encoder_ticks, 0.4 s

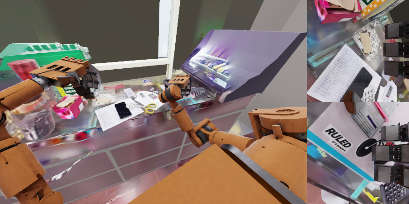R joints 141 -85 -104 -88 -64 83 30, 598 -518 23, -8 4 -100, 38 92 1, 44, tips -130 -50 134, -154 -110 126, -119 -129 129, -97 -155 116. L joints -129 -114 -97 103 -36 -66 -132, 607 50 201, 0 0 -100, 100 8 0, 69, tips -133 53 134, -162 133 129, -138 161 128, -111 184 116. Torso joints 629. Base. Head -28 38. Camera 77 -25 472, 70 -38 -61, -48 -88 0
3649,1082,869,1044,1324,2995,2393,44,-130,-50,134,-154,-110,126,-119,-129,129,-97,-155,116,577,757,939,3225,1643,1301,545,69,-133,53,134,-162,133,129,-138,161,128,-111,184,116,629,0,0,2048,1729,2476

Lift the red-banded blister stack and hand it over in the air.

3664,1078,873,1040,1330,3002,2361,42,-130,-50,135,-154,-110,126,-118,-129,129,-97,-155,116,577,757,939,3225,1643,1301,545,68,-133,53,134,-161,132,129,-138,161,128,-110,184,117,629,0,0,2048,1731,2476
